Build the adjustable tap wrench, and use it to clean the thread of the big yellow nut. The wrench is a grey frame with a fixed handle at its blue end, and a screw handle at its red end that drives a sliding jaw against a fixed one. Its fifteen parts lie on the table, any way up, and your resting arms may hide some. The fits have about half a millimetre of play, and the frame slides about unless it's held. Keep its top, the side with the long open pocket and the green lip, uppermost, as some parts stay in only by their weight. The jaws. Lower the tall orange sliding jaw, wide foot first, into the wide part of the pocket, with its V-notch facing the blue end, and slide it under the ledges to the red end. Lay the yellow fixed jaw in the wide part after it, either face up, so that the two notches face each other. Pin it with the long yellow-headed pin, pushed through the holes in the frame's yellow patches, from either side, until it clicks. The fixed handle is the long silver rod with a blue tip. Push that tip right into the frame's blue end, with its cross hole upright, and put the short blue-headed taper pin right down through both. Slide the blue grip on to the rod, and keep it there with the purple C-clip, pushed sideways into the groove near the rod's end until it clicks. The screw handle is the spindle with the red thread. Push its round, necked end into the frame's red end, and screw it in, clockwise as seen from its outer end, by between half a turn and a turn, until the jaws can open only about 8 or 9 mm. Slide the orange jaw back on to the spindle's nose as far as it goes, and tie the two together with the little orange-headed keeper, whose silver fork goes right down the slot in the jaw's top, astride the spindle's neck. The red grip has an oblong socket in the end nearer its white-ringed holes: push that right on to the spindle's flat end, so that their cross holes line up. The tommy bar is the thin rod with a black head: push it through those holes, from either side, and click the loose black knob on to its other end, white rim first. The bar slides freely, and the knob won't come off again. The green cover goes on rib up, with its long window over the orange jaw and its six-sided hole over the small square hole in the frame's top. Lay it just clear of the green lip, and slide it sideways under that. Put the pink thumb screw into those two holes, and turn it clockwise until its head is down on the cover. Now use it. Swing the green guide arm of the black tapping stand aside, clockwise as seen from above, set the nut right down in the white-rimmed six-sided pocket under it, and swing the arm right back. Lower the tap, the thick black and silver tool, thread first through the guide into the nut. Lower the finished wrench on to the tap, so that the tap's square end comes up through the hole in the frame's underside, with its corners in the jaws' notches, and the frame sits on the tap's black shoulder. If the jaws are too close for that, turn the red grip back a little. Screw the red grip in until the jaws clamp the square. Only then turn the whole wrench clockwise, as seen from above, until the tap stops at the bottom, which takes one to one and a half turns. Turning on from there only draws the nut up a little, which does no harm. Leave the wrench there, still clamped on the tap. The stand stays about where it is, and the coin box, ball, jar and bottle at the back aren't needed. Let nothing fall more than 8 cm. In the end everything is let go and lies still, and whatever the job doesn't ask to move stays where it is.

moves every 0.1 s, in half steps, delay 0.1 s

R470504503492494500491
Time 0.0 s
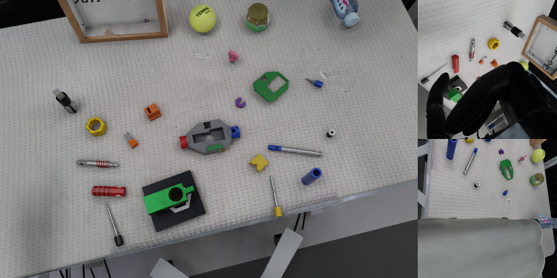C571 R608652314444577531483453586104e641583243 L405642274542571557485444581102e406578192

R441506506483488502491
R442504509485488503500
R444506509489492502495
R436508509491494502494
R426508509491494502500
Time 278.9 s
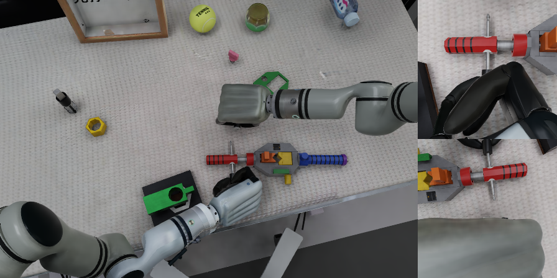C571 R518687321502598479400504509013e581587290 L515690289489586549599509505014e446603253

R488506491502488499491
R488506491500490500491
R488506489500490500491
R488506489500490498491
R493504494500494500491
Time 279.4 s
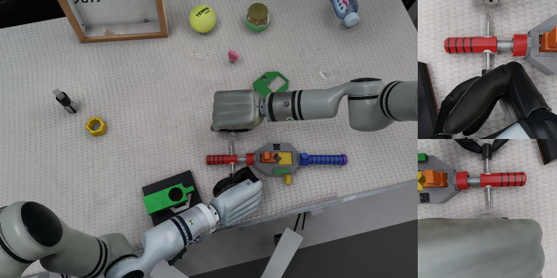C571 R515689318505598479400505500013e578589289 L515690289489586549599509505014e446603253

hold
hold
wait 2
L498502500
L498506500
L498506500
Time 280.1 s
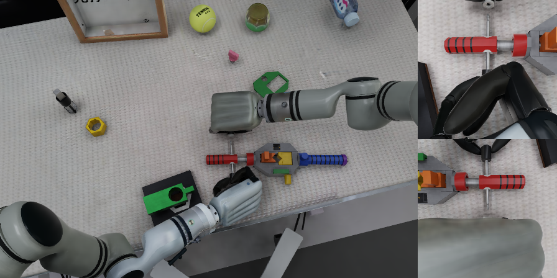C571 R514689318505598479400504498013e577590289 L515690289489586549599509505014e446603252

L499504498
L499504498
L499504498
L499504498
L499504498
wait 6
R497502495498496500491
R494504490494492499491
R493504486494490499491
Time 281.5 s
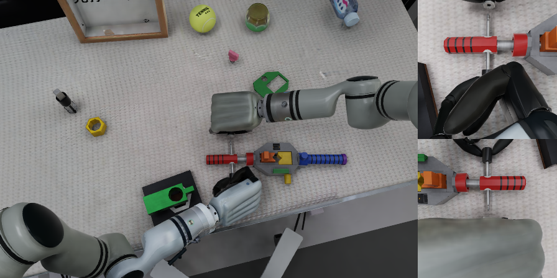C571 R514690317505597478400505497013e576591289 L515690289490586550599509505014e446604252

R494502490498492500491
R497500497
hold
hold
hold
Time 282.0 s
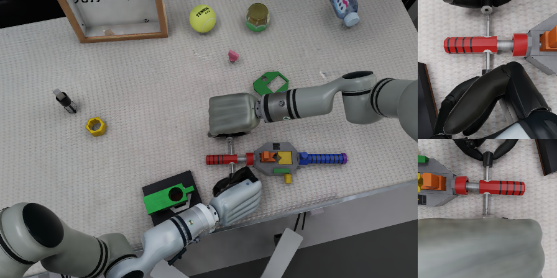C571 R513690316507597476400505492013e575592289 L515690289490586550599509505014e446604252

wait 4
R500500498
R500502498500502502491
R500502492
R501500488
R502498492
R500500490
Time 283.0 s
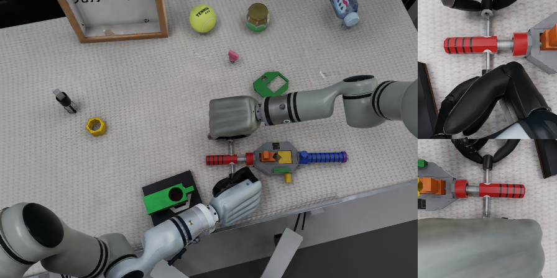C571 R513690314506597476400505493013e575592289 L515690289490586550599509505014e446604252

R499500487
R499500487
R498498491
R497498497
hold
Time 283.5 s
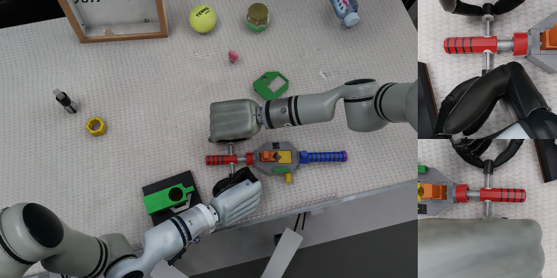C571 R514690313506597476400505493013e576591289 L515690289490586549599509505014e446604252

hold
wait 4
R498500491
R499500485
R500498484
R500498490
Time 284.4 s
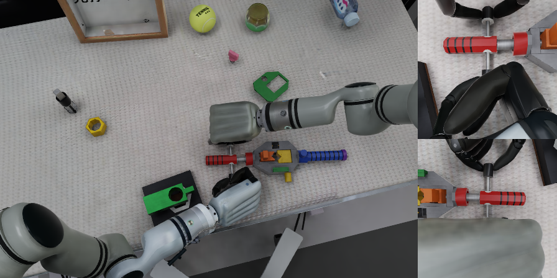C571 R514690312506597477400504493013e576590289 L515691289489586549599509505014e446604252

R500500490
R500500492 L501496502
R500500492 L501496502
R500502492 L501496502
R499502494 L501496504
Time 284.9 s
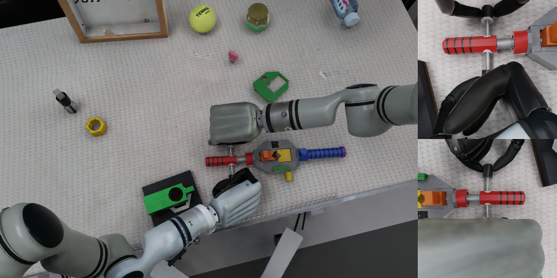C571 R514690311506597477400504494013e577589289 L515691288489587549599509505014e446604252

R499502494 L501496504
R499500494 L501496504
R499500494 L501496504
R499502496 L501496504
R499502496 L501496504
R499502496 L501496504
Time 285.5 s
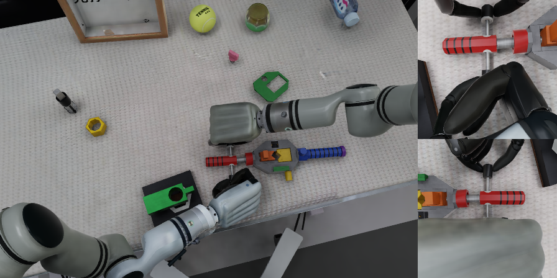C571 R514690311506597476400504494013e577589289 L515691288489587549599509505014e446604252

R499502496 L501496504
R499502496 L501496504
R499502496 L501496504
R499502496 L501496504
R500502502 L501496504
R498500508 L501496504
R500500508 L501496504
R500500508 L503494505
R501500506 L503494503
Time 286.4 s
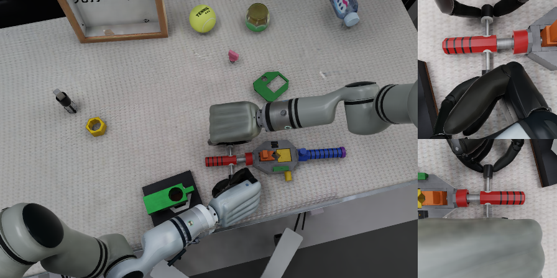C571 R513690311506597475400504493013e576590289 L515691288489587549599509505014e446604252

R501500506 L503496503
R501500506 L503496505
R501500506 L503494503
R501500506 L503494503
R501500506 L503494503
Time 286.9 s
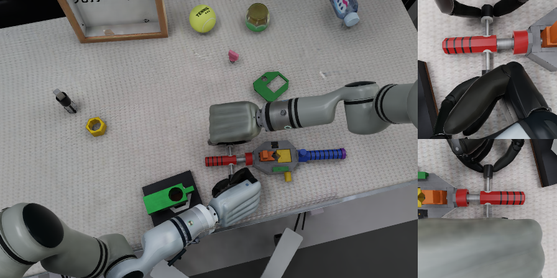C571 R513690311506597475400504493013e576590289 L514691288489587549599510505014e446604252

R501500504 L503494503
R501500504 L503494503
R501500504 L503494503
R501500504 L503494503
R501500504 L503494503
R501502504 L503496503
R501502502 L503496503
R502500500 L504496501
R504500501 L504496501
L504496501
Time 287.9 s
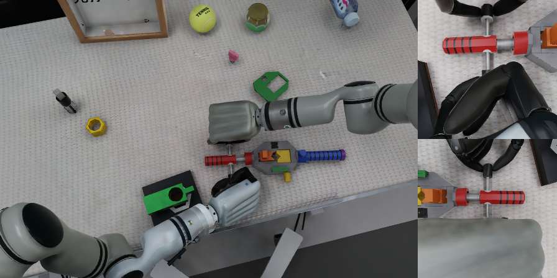C571 R513690312505597476400504493013e576590289 L514691289489587549599510506014e446603252

L504496501
L504496501
L502498500
hold
hold
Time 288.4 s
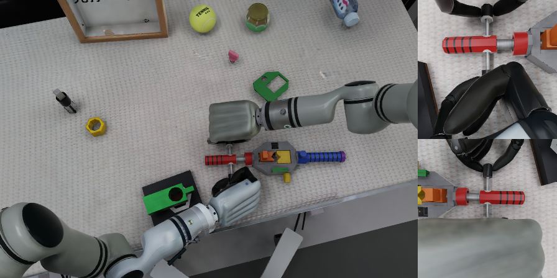C571 R513690312505597476400504493013e576590289 L514691289489586549599510506014e446603252

R501502502
R501502506
R501502504
hold
hold
hold
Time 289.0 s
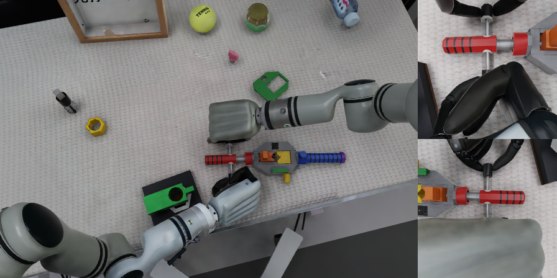C571 R513690312505597476400504493013e576590289 L514691289489586549599509505014e446603252

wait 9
R500500502502500500514 L500500500500500500514
R500500500500500500508 L500500500500500500509
R500496500498502500520 L500498498500500500521
R500492500500500500518 L497500497500498502518
R499466498500500502510 L494476501500496502510
R497444495 L493452504
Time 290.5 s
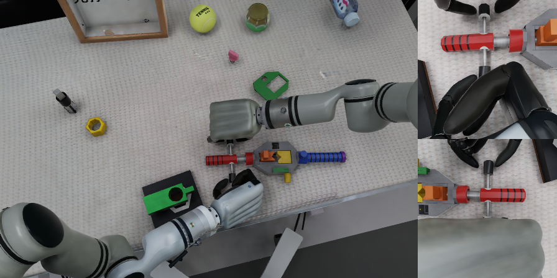C571 R514689312506597476400505493026e576589289 L516689287490586550599509504027e446602252

R497446505506506499509 L481436510
R499462506516512496509 L469434509
R500474500511514497506 L469446509
R504476507509516498511 L455458508
R511478513513518497511 L439462506
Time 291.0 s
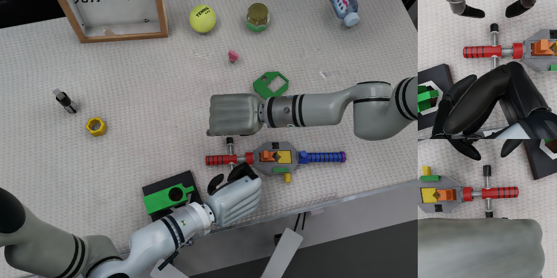C571 R514680314508599486400508501034e580577291 L512675287490586549600509505027e440590255

R509480513511518497507 L431464506
R512484517511518498510 L429468505
R517484523513518497510 L425472504
R516486520511520498507 L429476503
R517484531515522497511 L431476504
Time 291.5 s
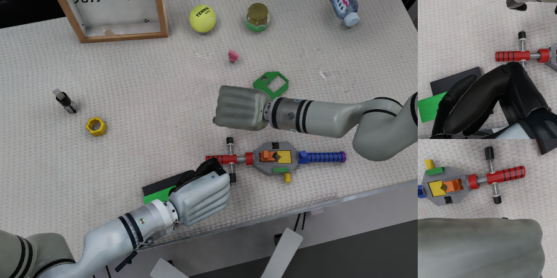C571 R519676319512599499402512517046e584573290 L497666287490587549600508505027e432579252

R527484542522524495510 L429478503
R532490545522526495513 L452488505
R532494545522526495511 L478496505
R532498545524524496513 L493498504
R527500540521522497511 L493500504
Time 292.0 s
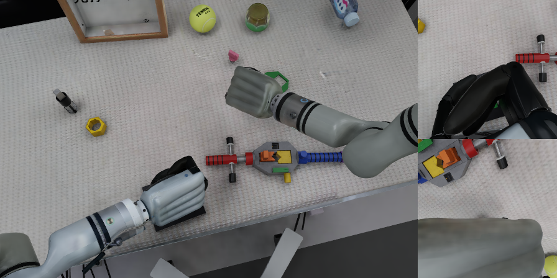C571 R527673331519597517409512539061e580574291 L487663286490586549599509505027e428573249

R517502525513514499507 L493500504
R515502522511514498511 L495500503
R517504525514514495510 L496500501
R514504520513514497506
R507502514510510500500
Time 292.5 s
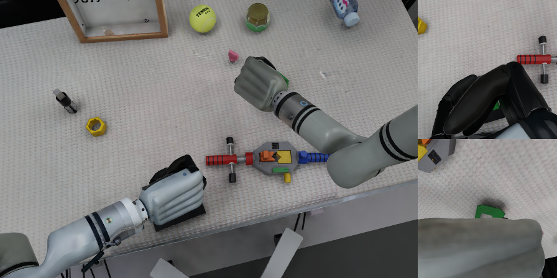C571 R533675338527593526416509553073e576581290 L486663287489586549599509506028e428573249

R505502512508508500506
R507504512509508498506
R506504510509508498505
R504504507508508500500
R504504507508510500500
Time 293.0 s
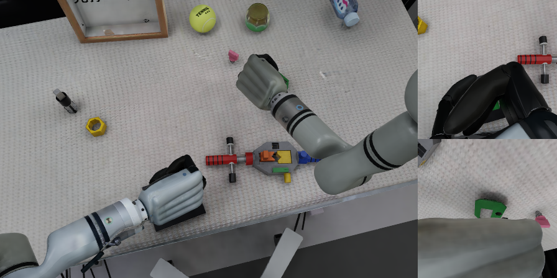C571 R535676342531590531420507559076e573587289 L486663287489586549599509506028e427573249

R506504508509508498500
R501502504506504499500
hold
hold
hold
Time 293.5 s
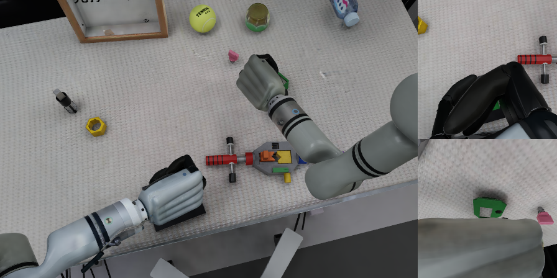C571 R535677343533588534422505563076e571591288 L486663287489586549599509506028e427573249

hold
hold
hold
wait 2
R503512505511512498500
R508524510522522495500
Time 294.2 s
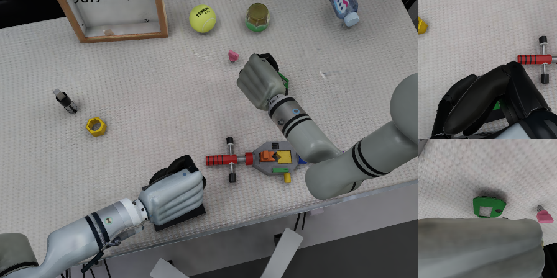C571 R536677344534587536424503565076e570592288 L486663287489586549599509506028e427573249

R504542499511514497500
R501550494
R502544499
R499540496
R498522500500500498487
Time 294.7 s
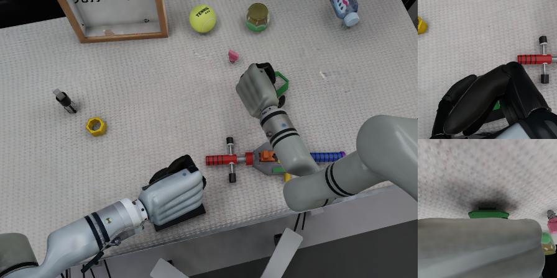C571 R537687344539584539429500571076e566606282 L486663287489586549599509506028e427573249

R498508501500500498487
R500500502500500500460
R500500502500500500460
R500500502500500500460
R500498502500500500460
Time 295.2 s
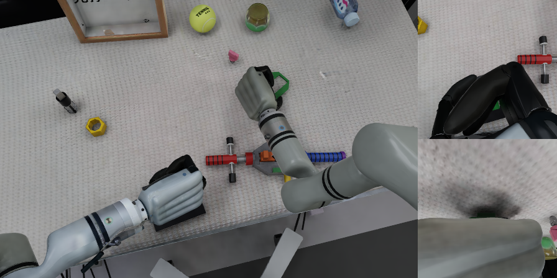C571 R537689344539583539429500571065e566608281 L486663287489586549599509506028e427573249

R500498500500500500460
R500488500
R500478500
R501462504
R501454504
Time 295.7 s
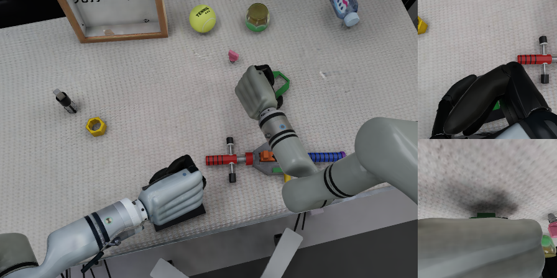C571 R536686344539584538429501571065e566606282 L486663287489586549599509506028e427573249

R501468504
R501488504
hold
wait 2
R500492500496496516490 L501500504493494488500
R498488500490494531490 L500498508483488477500
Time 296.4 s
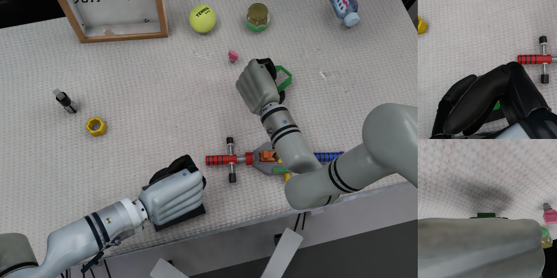C571 R536681344536585538429499570065e567601284 L486663287490587548599508507028e427573249

R502482500490494533490 L504496516481488475500
R499484498490492533490 L507494520483488475500
R497486497488490532490 L508494525483486475496
R497486495486490532490 L507494529483486475500
R495486495485490529490 L508492535483486475500
